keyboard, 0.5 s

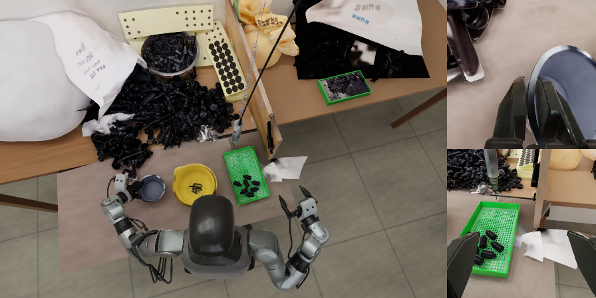R 266 913 153, -39 29 88, 92 3 40, 82. L -339 1047 218, 42 62 67, 90 -37 -23, 8. Camera 1108, 1 94 34, 100 -1 0

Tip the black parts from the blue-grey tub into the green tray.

L> f12 x8
